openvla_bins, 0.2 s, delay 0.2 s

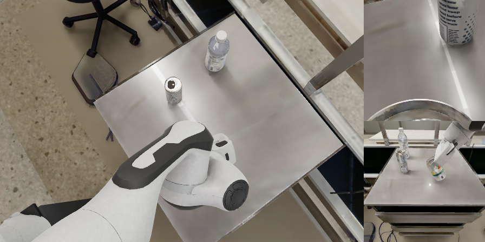R 12 73 828, -35 -27 90, 90 -36 24, 64. Camera 935, 0 -22 -98

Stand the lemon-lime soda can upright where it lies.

130 132 127 155 117 121 199
